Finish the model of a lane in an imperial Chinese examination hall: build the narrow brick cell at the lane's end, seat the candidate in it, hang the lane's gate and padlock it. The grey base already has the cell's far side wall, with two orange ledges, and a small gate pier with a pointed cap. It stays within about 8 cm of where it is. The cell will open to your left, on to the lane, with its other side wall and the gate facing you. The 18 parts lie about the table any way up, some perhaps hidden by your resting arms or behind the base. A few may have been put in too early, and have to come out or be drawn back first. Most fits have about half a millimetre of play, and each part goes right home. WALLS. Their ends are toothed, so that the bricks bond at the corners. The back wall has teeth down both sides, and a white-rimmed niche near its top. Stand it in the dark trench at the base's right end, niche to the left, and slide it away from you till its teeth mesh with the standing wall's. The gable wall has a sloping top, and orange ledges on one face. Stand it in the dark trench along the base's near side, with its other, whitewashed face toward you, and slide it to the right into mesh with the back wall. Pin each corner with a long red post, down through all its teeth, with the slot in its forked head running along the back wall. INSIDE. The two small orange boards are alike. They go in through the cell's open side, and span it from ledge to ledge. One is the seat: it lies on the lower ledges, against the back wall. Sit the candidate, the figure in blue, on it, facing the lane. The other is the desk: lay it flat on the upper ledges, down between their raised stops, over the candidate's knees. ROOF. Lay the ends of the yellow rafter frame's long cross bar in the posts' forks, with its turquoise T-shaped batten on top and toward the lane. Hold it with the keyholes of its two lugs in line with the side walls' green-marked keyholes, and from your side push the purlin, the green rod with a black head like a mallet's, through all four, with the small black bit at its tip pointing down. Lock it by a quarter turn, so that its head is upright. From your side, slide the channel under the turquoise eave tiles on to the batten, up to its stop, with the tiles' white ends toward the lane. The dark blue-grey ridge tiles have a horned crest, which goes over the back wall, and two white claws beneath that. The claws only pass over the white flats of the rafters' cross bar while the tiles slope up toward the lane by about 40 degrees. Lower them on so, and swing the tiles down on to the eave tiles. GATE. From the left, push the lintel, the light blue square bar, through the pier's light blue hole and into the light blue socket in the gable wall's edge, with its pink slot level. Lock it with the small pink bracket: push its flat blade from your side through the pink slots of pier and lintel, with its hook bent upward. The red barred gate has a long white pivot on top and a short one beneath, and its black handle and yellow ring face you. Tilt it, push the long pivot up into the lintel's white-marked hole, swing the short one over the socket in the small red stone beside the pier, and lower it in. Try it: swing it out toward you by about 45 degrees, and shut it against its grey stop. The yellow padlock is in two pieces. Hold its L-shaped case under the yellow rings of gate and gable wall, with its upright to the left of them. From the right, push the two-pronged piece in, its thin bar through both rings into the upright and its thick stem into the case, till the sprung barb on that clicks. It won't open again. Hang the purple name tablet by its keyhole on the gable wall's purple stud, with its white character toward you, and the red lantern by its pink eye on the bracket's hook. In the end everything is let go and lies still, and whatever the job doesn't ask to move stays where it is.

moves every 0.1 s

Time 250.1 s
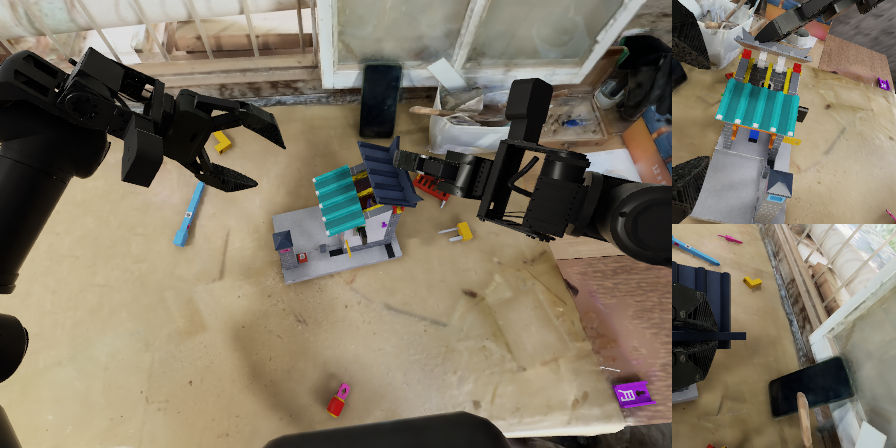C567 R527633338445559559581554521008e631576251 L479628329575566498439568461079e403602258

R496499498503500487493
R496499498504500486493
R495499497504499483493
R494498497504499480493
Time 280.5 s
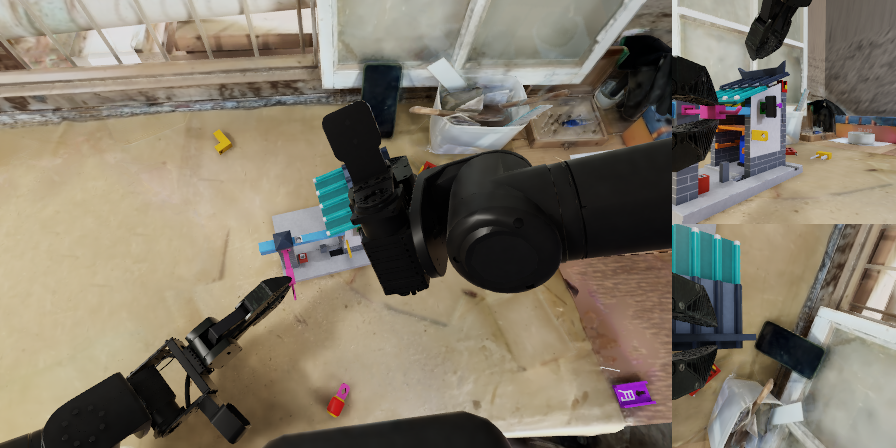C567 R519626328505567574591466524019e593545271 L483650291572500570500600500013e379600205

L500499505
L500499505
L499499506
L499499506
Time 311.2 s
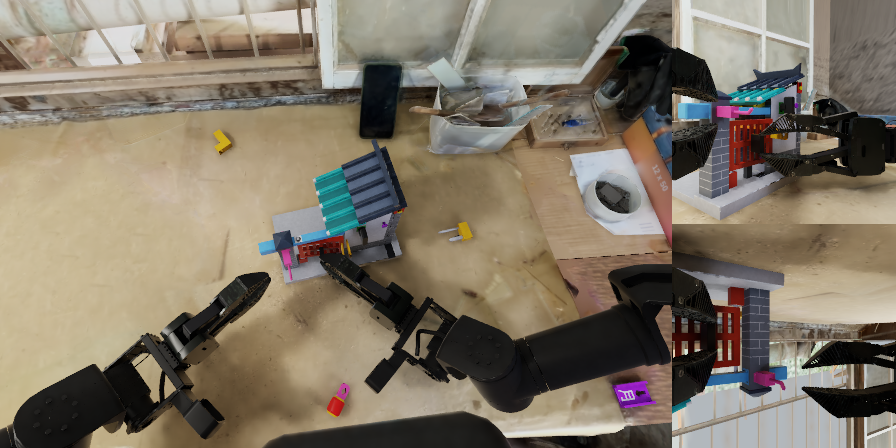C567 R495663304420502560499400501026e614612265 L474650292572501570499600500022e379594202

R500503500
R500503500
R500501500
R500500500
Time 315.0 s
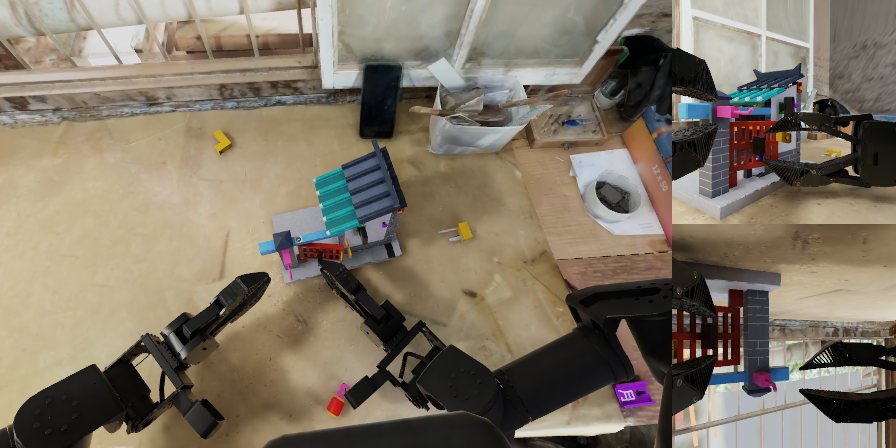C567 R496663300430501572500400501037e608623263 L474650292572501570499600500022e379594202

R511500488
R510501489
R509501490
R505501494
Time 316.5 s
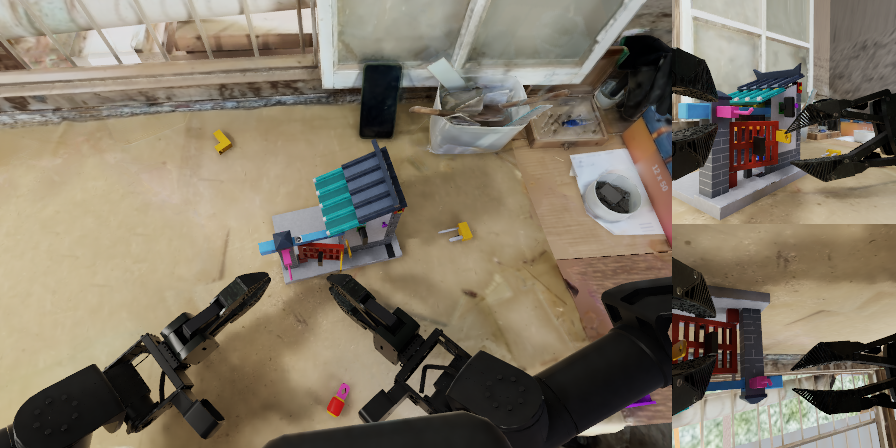C567 R499662292428526564489404527037e616612263 L474650292572501570499600500022e379594202

R496474500480493493463
R496469504478491492463
R498456514483489493473e529454479
R502453522487487493492e523460478
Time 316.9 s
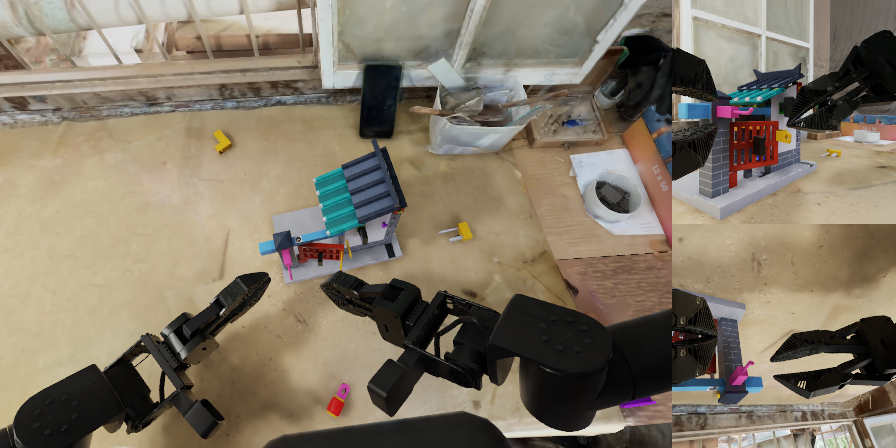C567 R497654289425554538470421553000e626594259 L474650292572501570499600500022e379594202

R514455527491486490500
R521455530495484488500
R531462525500480484500
R539470519503478480500
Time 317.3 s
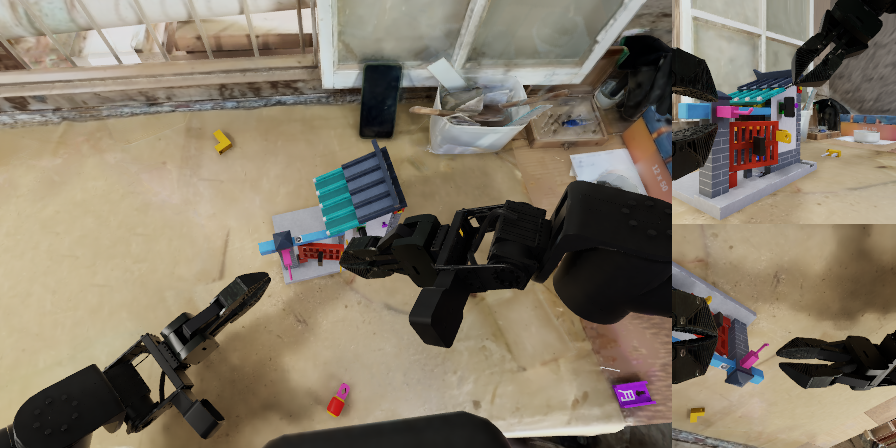C567 R507641295432573511439436547000e629583255 L474650292572501570499600500022e379594202

R537484512505477476500
R530493506507476475500
R514507501508474475500e473494535
R503516501509474475500e463498542
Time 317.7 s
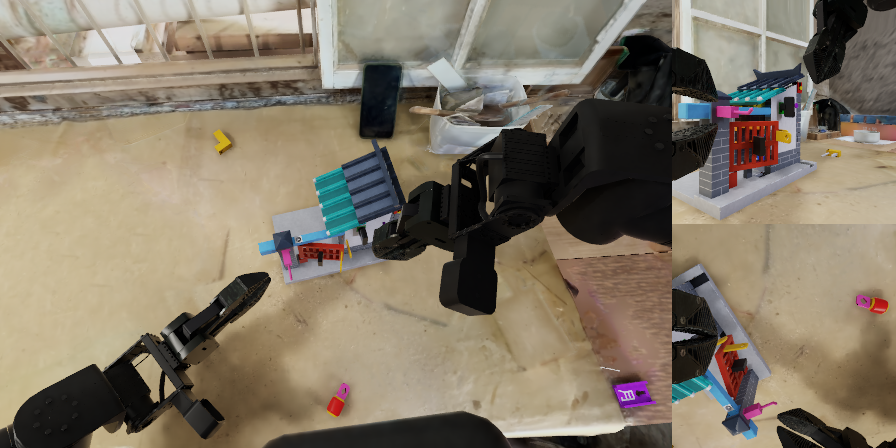C567 R519641297462592500409462515000e622577263 L474650292572501570499600500022e379594202

R486526499509475478500
R479530500510476481500
R478528499509481485500
R480525499508485488500
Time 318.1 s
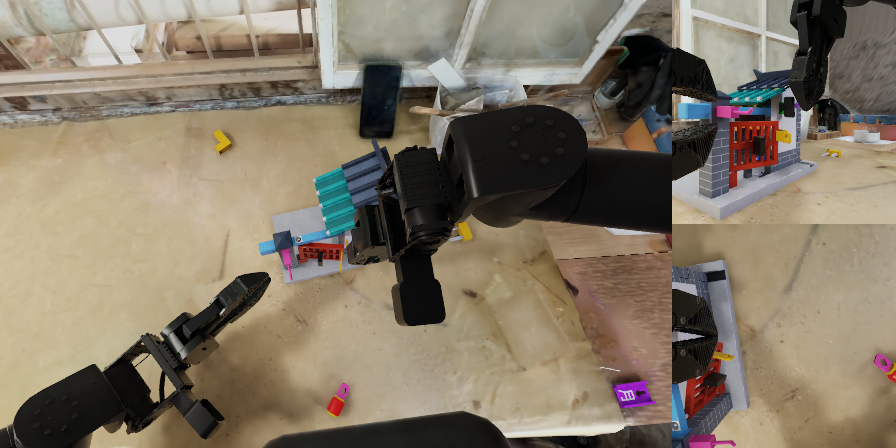C567 R512651298485599506402486483000e605577277 L474650292572501570499600500022e379594202

R485517499506490492500
R490511498503493495500e482507510
R496505500502497498500e492507505
R498502499
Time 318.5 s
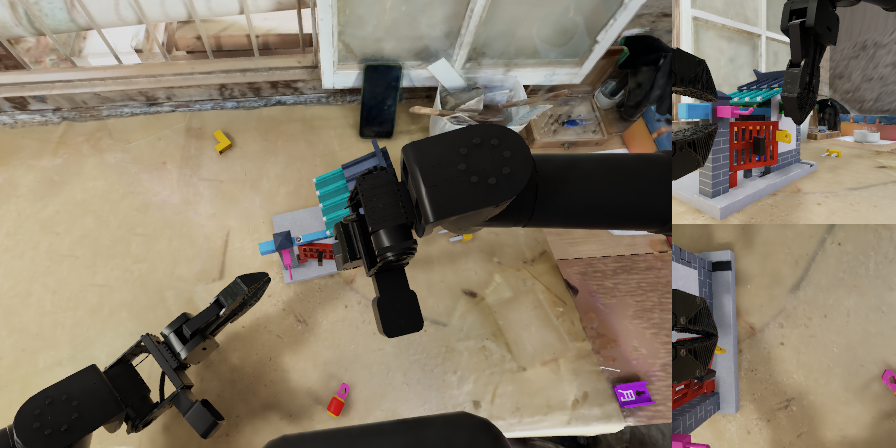C567 R509656298490599510404493475000e598578281 L474650292572501570499600500022e379594202

hold
hold
hold
R499502500
R499504500
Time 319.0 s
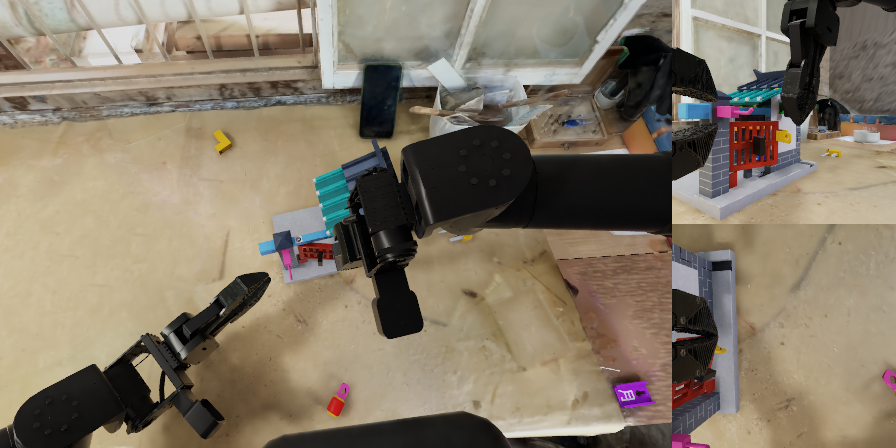C567 R509656298490599511403493475000e598579281 L474650292572501570499600500022e379594202

R499506500
R500508499
R500508499
R500508499
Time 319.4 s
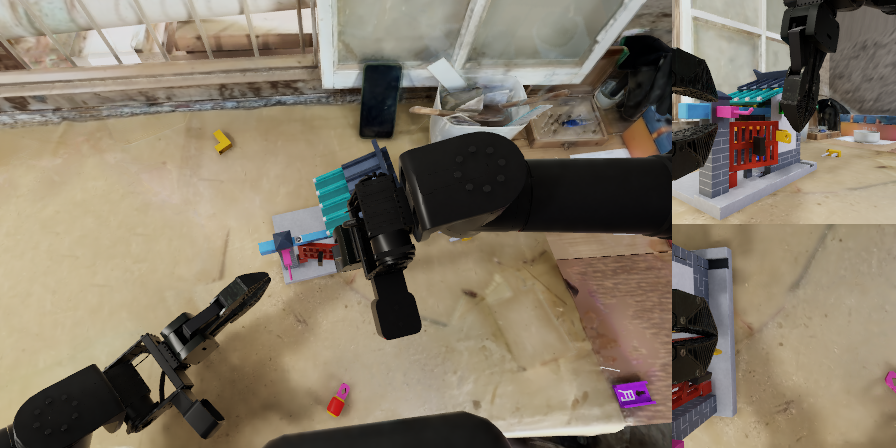C567 R509658298490599511404493475000e598580281 L474650292572501570499600500022e379594202

R498505498
R497502497
R496501497
R496500497
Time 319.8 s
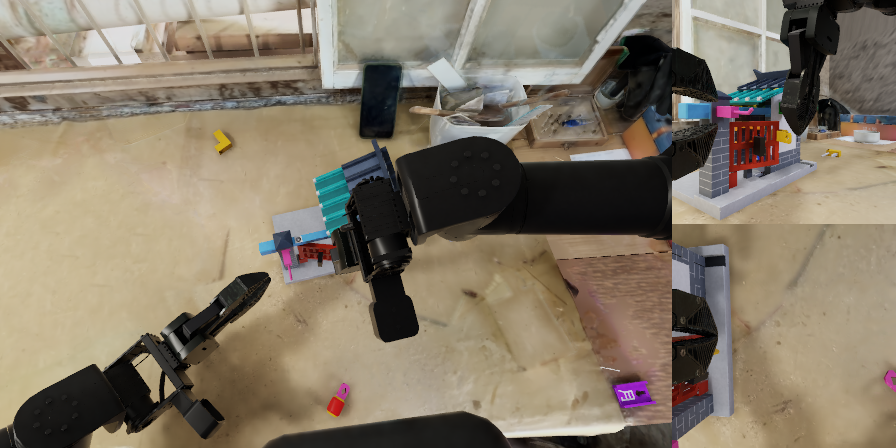C567 R508659297490599510403493475000e598580282 L474650292572501570499600500022e379594202

R495500495
R494500493
R493500492
R493500492
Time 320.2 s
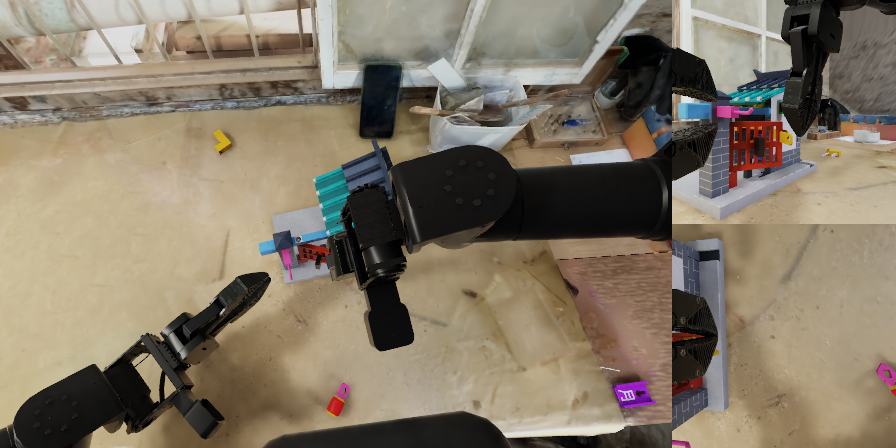C567 R507659294490599510403493475000e597580282 L474650292572501570499600500022e379594202

R493500492
R493500492
R494500493
R495500494
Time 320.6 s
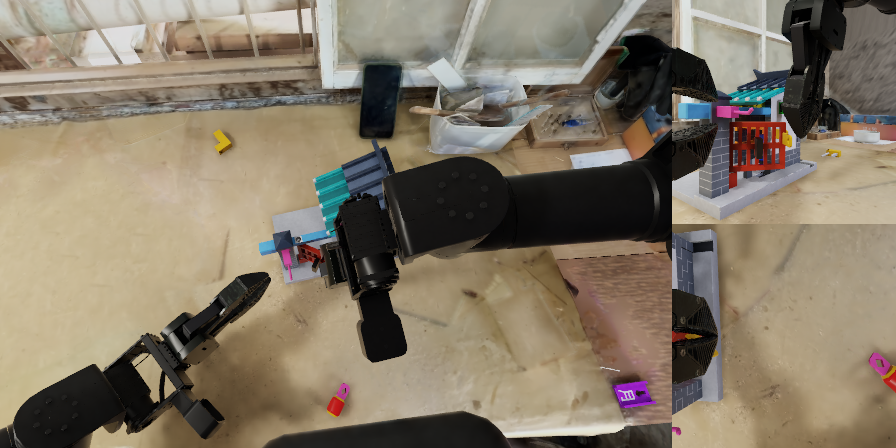C567 R504659292490599510403493475000e595581283 L474650292572501570499600500022e379594202

R495500495e495506502
R496500496e495506502
R495501496
R496500496
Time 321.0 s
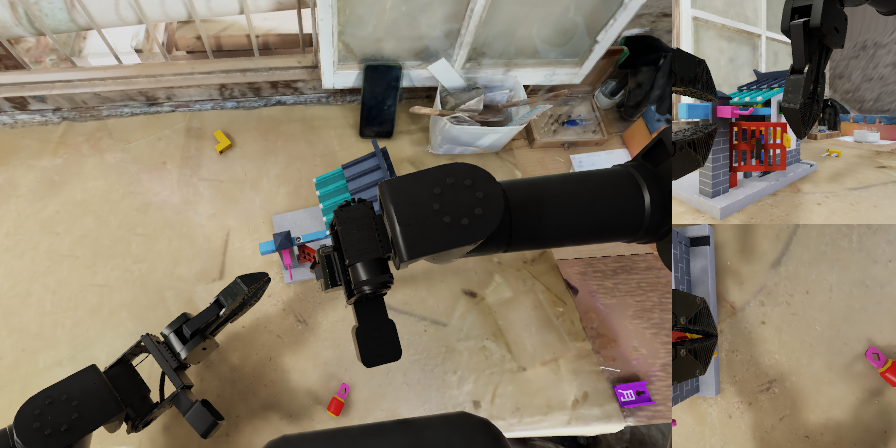C567 R503659290490599510403493475000e594582283 L474650292572501570499600500022e379594202

R496500496
R496500496
R499499497
R501498498
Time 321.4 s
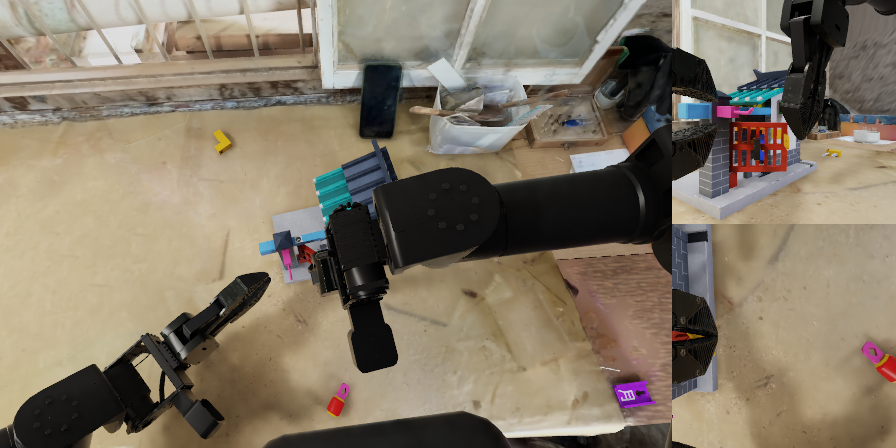C567 R502659289490599510404493475000e593582284 L474650292572501570499600500022e379594202

R501495499
R501492499
R500491500
R500493501
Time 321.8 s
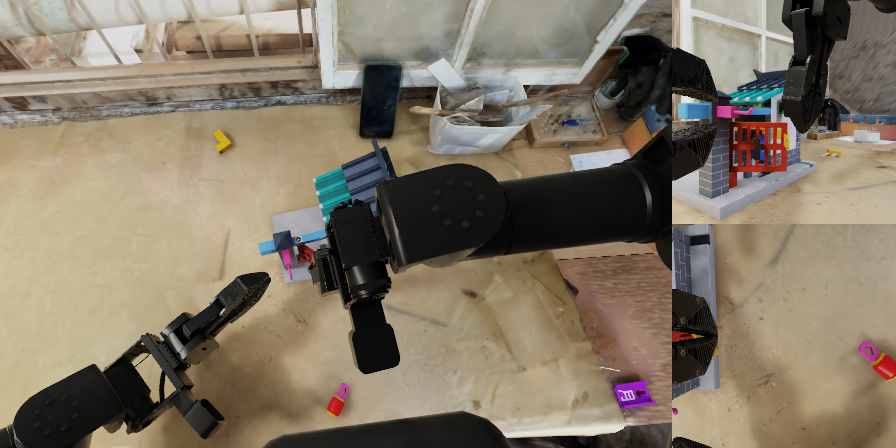C567 R502657289490599510404493475000e593581283 L474650292572501570499600500022e379594202

R500496501
R501498501
hold
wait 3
R497500502
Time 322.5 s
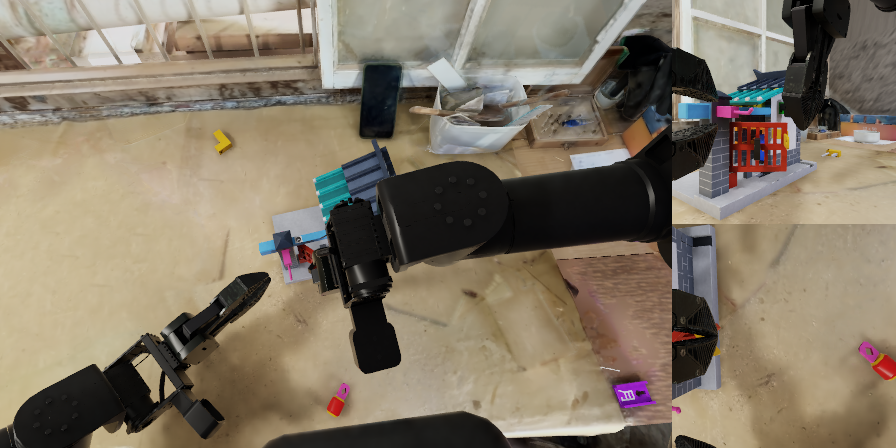C567 R502656289490599510404493475000e593581283 L474650292572501570499600500022e379594202

R494500503
R490500503
R488500504
R487500504
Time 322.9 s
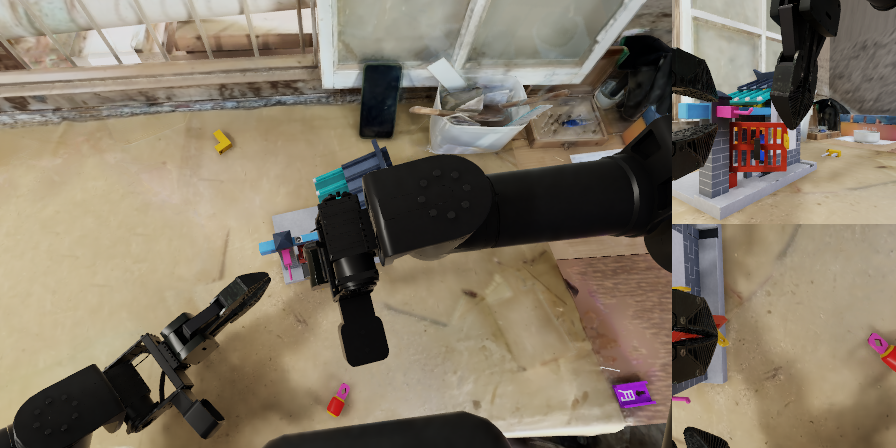C567 R499656291490599511403493475000e590581285 L474650292572501570499600500022e379594202

R488500504
R488501504
R488501504
R492504501
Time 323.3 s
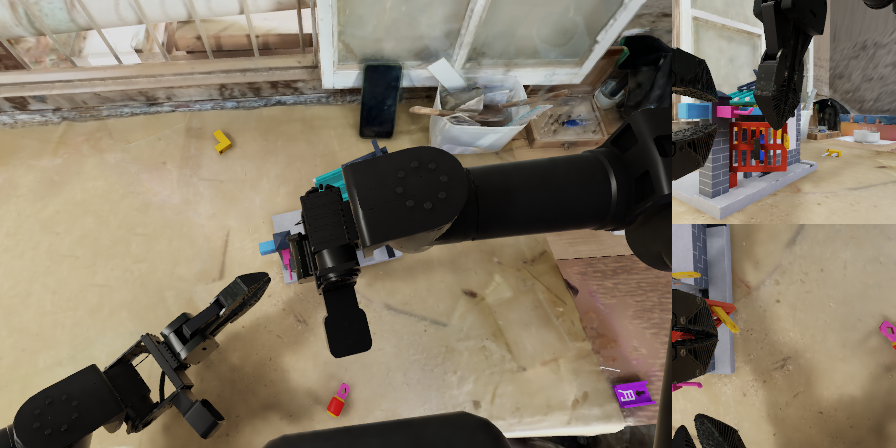C567 R494656293490599511403493475000e586581286 L474650292572501570499600500022e379594202

R496507499
R499509499
R500510499
R501507499e500509500
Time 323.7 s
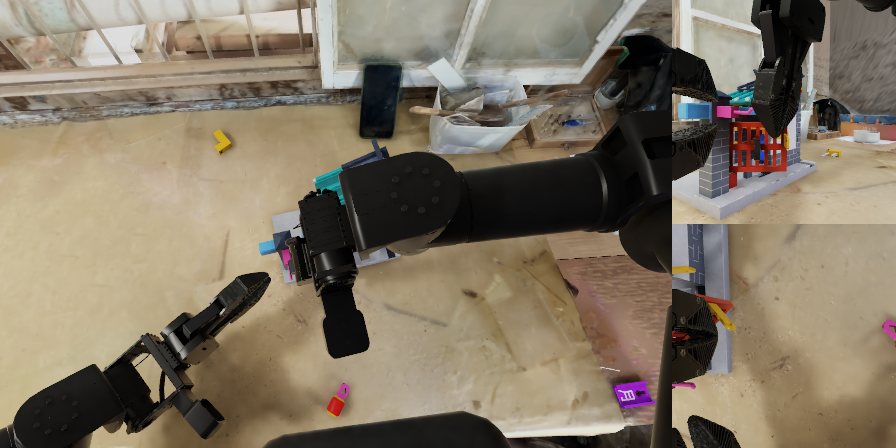C567 R494659293490599511404493475000e585582286 L474650292572501570499600500022e379594202

R502503499e501508500
R502501498
R503501498
R505501501
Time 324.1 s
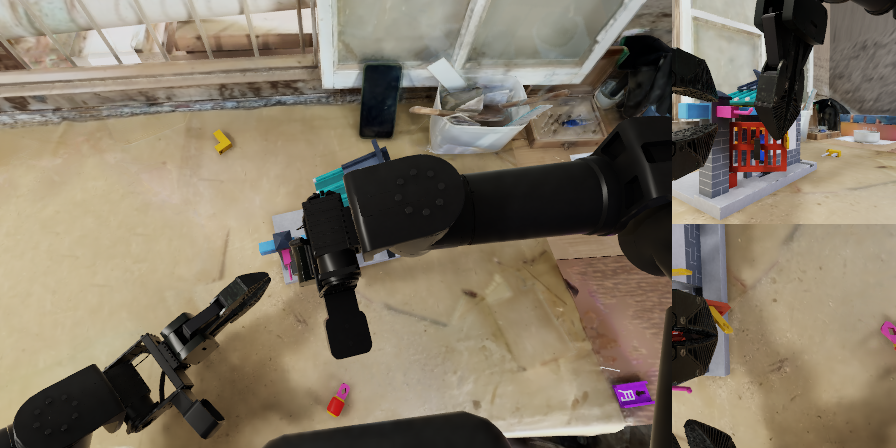C567 R495659293490599510404493475000e586584286 L474650292572501570499600500022e379594202

R507501504
R507501505
R508501505
R508501506
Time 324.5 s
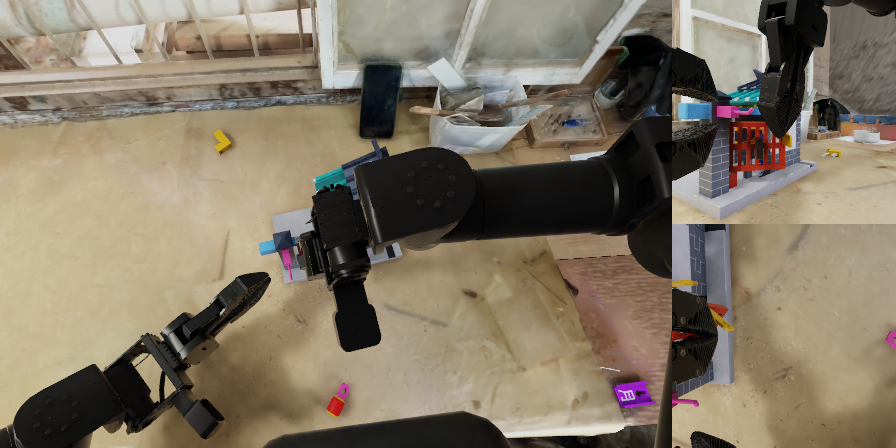C567 R498659295490599511404493475000e589584285 L474650292572501570499600500022e379594202

R508501506
R507502506
R507502506
R507502506
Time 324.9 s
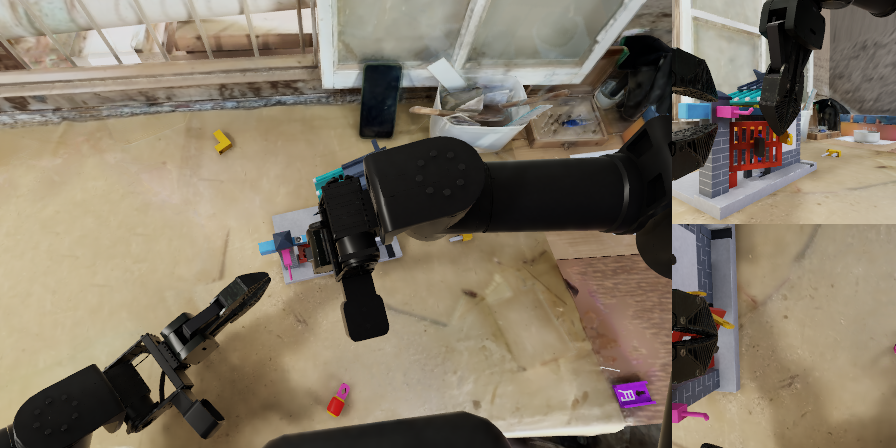C567 R500659298489599511404492475000e590583285 L474650292572501570499600500022e379594202

R507502506
R506503506
R506503506
R506503506
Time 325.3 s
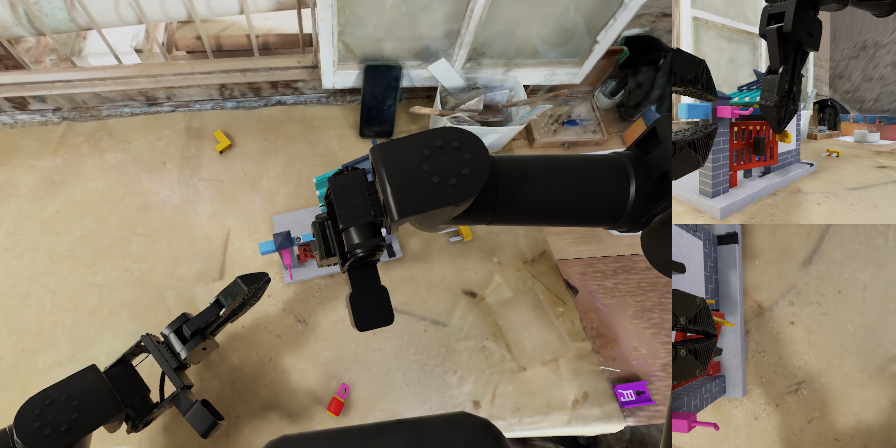C567 R501659300489599511404492474000e591583284 L474650292572501570499600500022e379594202

R506503505
R505503504
R505503502
R505503502
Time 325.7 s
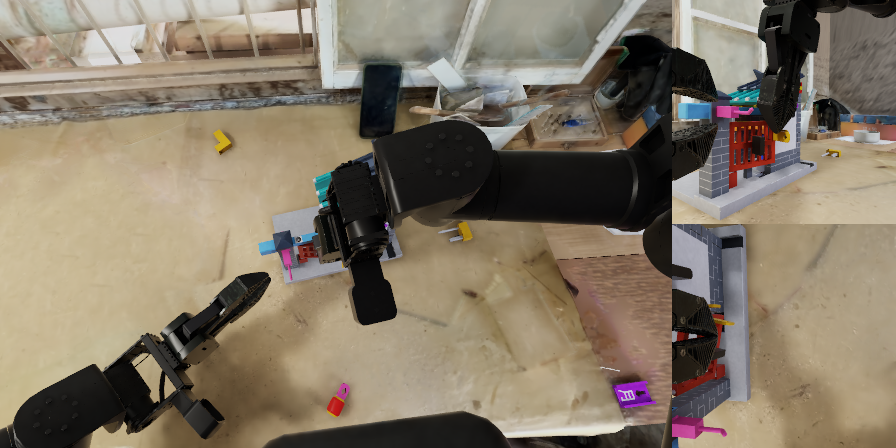C567 R502658302489599511404492474000e592583284 L474650292572501570499600500022e379594202

R505503502
R505503502
R505504502e500506500
R505504502e500506500
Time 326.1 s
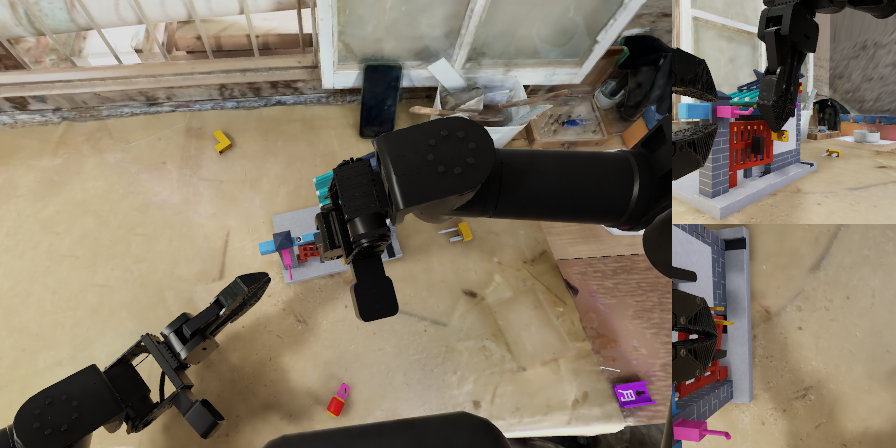C567 R502658303489599511404492474000e592583284 L474650292572501570499600500022e379594202

R505504501
R505504501
R505504502
R504504501
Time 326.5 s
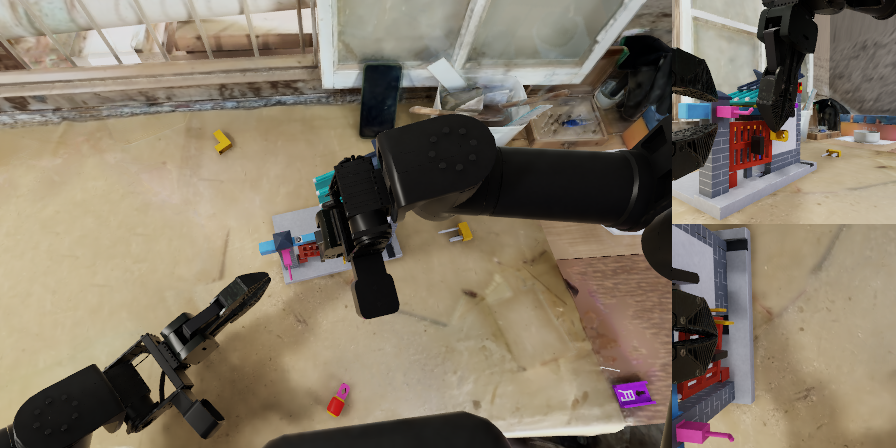C567 R502658304489599511404492474000e592584284 L474650292572501570499600500022e379594202

R503504500
R502504499
R501504498
R500504498
R499504497
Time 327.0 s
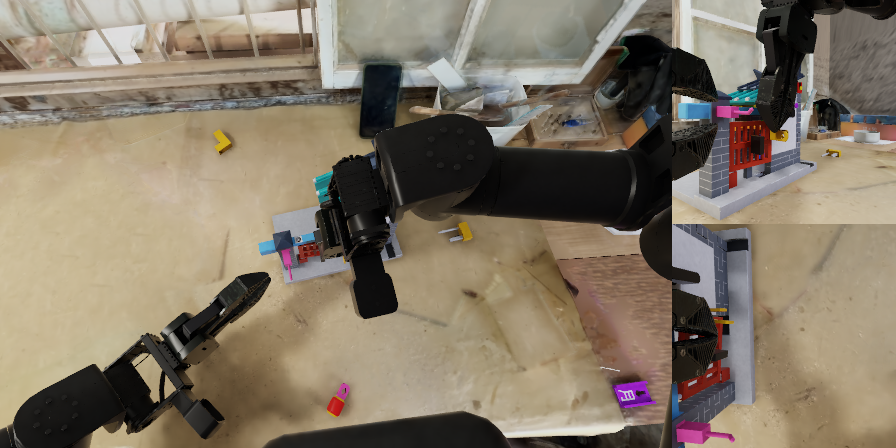C567 R502658304489599511404492475000e592584284 L474650292572501570499600500022e379594202

R499499497
R499495497
R499492498
R498492498
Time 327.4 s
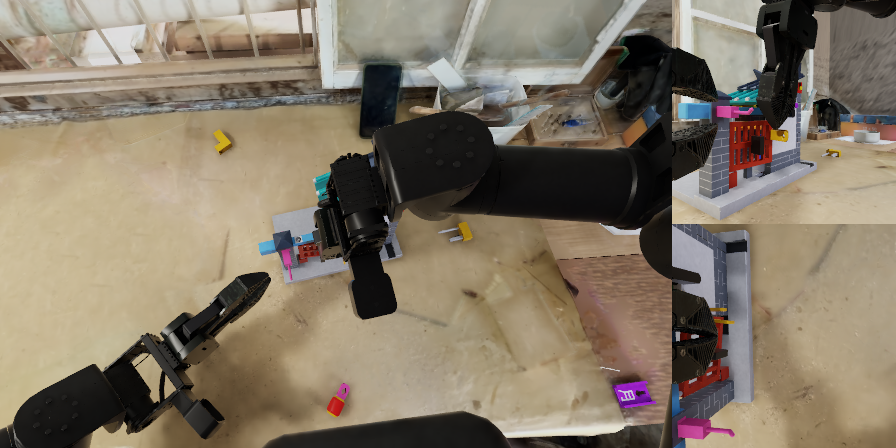C567 R502657303490599510403493475000e591583284 L474650292572501570499600500022e379594202

R498495498
R499498499
hold
hold
R498500498500500498500
